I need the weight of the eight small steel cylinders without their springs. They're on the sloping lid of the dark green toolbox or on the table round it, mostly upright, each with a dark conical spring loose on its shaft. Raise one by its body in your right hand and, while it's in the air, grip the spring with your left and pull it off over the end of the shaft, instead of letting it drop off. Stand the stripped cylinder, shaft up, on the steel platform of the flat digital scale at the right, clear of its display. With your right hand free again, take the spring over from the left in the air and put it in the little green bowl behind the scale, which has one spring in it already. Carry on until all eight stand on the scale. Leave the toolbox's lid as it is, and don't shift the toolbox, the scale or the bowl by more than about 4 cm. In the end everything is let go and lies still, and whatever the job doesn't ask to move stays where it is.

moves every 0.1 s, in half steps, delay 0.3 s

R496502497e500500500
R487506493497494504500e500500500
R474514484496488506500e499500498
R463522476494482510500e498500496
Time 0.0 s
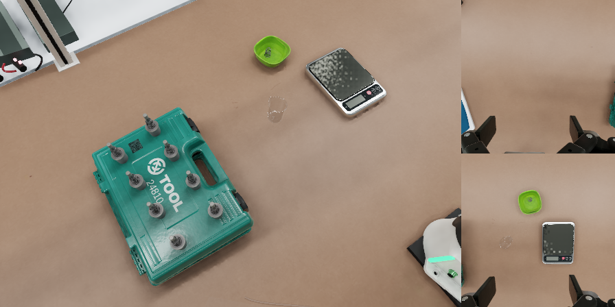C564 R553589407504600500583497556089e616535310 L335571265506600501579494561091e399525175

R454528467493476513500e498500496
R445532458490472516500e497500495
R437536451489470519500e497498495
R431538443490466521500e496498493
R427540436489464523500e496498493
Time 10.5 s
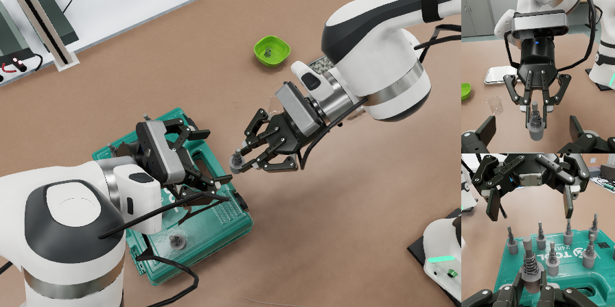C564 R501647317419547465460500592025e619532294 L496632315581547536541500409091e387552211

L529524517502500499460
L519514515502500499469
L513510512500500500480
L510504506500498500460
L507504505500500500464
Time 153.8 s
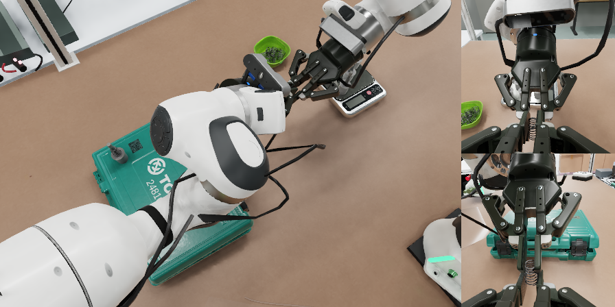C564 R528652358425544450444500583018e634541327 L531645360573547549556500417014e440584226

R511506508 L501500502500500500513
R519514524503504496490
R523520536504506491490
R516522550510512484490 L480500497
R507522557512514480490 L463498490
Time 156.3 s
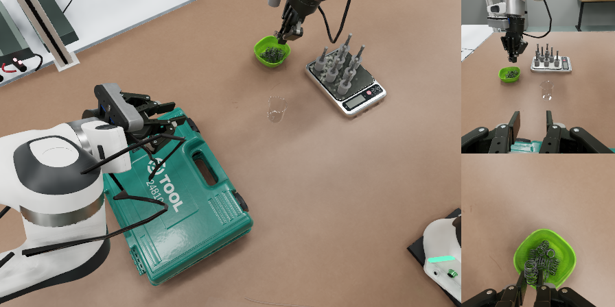C564 R534676424476597500502500600018e612556343 L471643343572546551558500419036e384563218

R503536514499504494514 L440492474
R499524507501502497509 L440492474
R498506501502500499509 L440494474
L441494476500500500500
R501480502 L440494474
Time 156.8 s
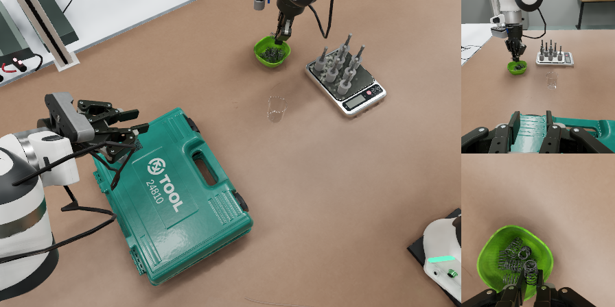C564 R534686433489599501511500599021e604566350 L454641337572546551558500419036e374558209

R500464500 L443494475
R499468498 L467496483
R494470492498496505525 L484496490
R491470491499492512525 L495498494
R493460490500492513522 L487498493
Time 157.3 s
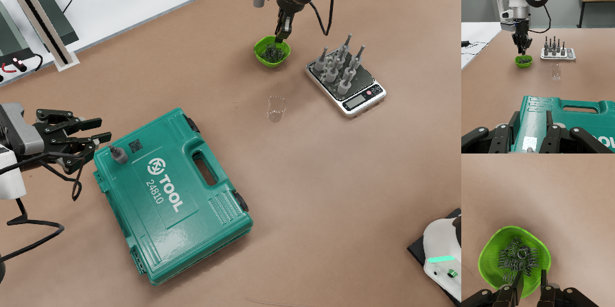C564 R534682433490599502510499599026e605564349 L437640332572546552558499419036e367554200

R496468488498494510513 L487498493
R493480490499494507500 L492498493
R493482495501496506500 L495498494
R497480495501496506500 L495498494
R496484493500496504500 L495496496
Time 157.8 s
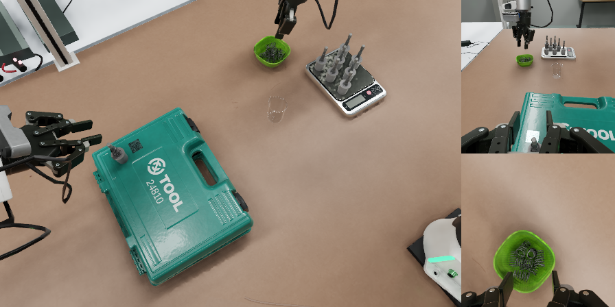C564 R532675431482598500504500600052e608560346 L435640331572546552558499419036e366553198

R497492495 L493496495
R498496496 L489498492
L489498492
L495498496
hold
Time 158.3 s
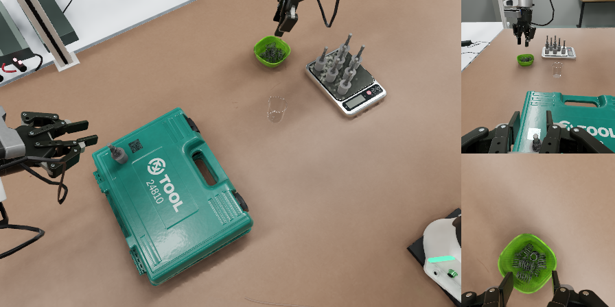C564 R531673431479598501502500600052e609559346 L433640330572546552558500419036e366552197

L504498498
hold
hold
hold
hold
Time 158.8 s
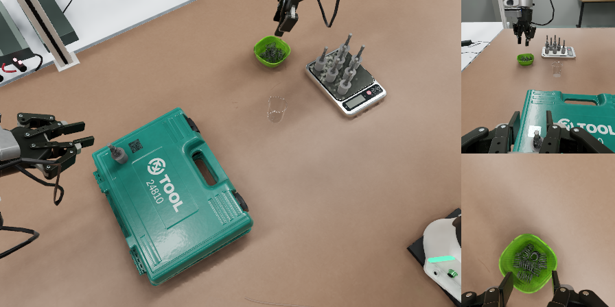C564 R531672430479598500502500600052e608559345 L432640330572546551558500419036e365552196

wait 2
R480502488498496505500e498502501
R430502455494486514500e489506501
R365504412491476527500e477510503
R317500369490468537500e465516502
R297490334486462543500e460518500
R298474311483460547500e459518499
R309462301484464548500e458520497
R333456300486470548500e462518495
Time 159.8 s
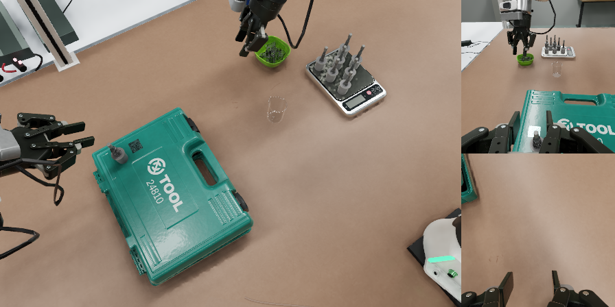C564 R494671402456588483475506597052e603561345 L432640330572546551558500419036e365552196

R365452310486474543500e466516495
R398454339486480534500e470514495
R431462382490488525500e479512497
R462480434495494516500e488508499
R489496479498498505500e496504502
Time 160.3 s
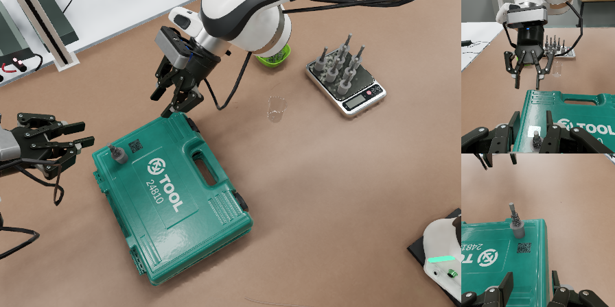C564 R453658349434562457447503585052e594564344 L432640330572546551558500419036e365552196

hold
R499502503
hold
hold
hold
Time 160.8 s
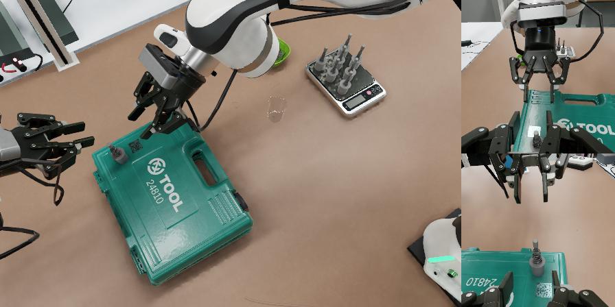C564 R449655341432556454444501583052e592565343 L432640330572546551558500419036e365552196

hold
hold
hold
R485520492
R473538482
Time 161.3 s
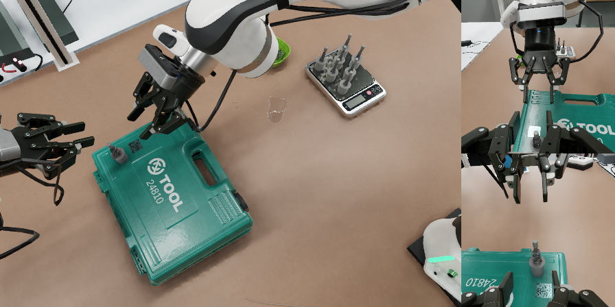C564 R449656341432556454444501583052e591566343 L432640330572546551558500419036e365552196

R461552477
R462550479
R465544484
R467542483
R476530488
R482520491
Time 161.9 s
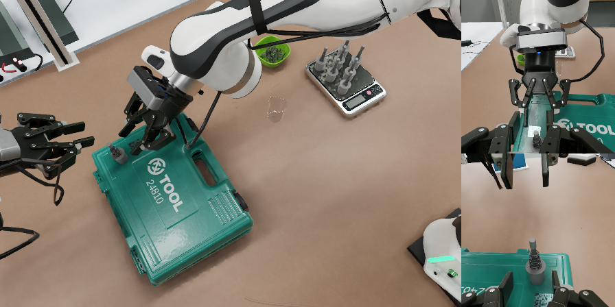C564 R440667335432556453444501583052e583574344 L432640330572546551558500419036e365552196

R492510497500500500460
R495508498500500500460
R497504499500500500460
R498500501500500500461
R498494501500500500471
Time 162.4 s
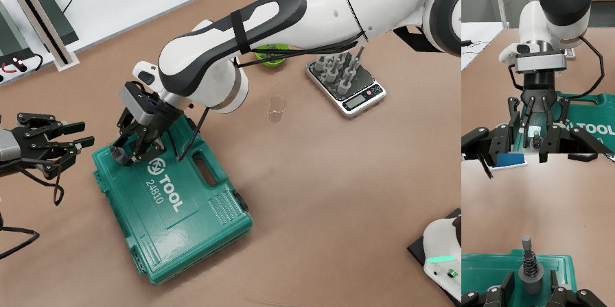C564 R436673333432557453444501583038e579580344 L432640330572546551558500419036e365552196

R500488500500500500474
R500472500498500501474
R502460499499500503474
R504440500496498509490
R506430499491496513490
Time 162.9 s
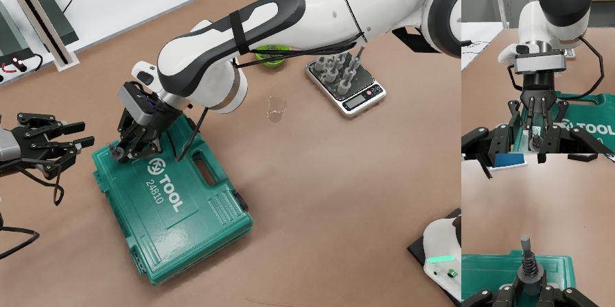C564 R436671333432556453444501583026e579579344 L432640330572546551558500419036e365552196

R505434502491494513490
R505446502494496510490
R502472495
R502488495
hold
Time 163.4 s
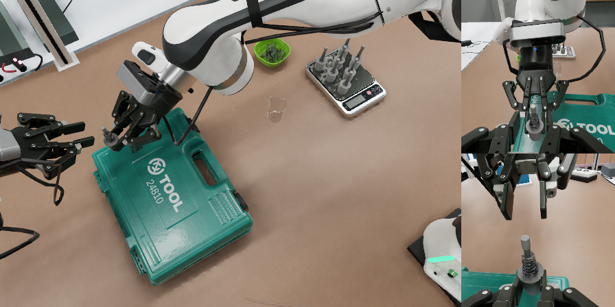C564 R436656334429548448442501581026e584576345 L432640330572546551558500419036e365552196

hold
hold
hold
hold
hold
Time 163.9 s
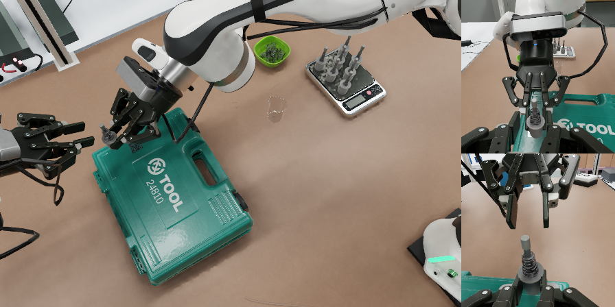C564 R436655333429547448442501581026e585575346 L432640330572546551558500419036e365552196

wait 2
L511508508500498500500
L522518516502498499500
L531522522
L526522525504500498500
L516512519
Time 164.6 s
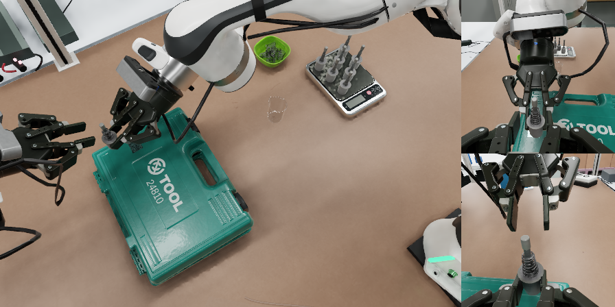C564 R436655333428547448442501581026e585575346 L433640330572546552559500419036e365552196

L512510514
L506508508500500500464
L506506508500500500464
L503506505500500500467
L502504504500500500477
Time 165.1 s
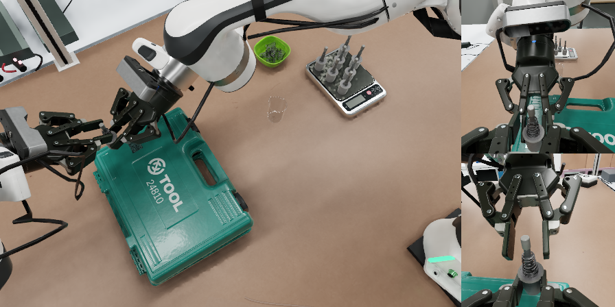C564 R436655333428547448442501581026e585575346 L439644334572545553559501419034e365559202

L499498503500500500485
L499494503500500500486
L501478502500500500486
L502466499
L501450497
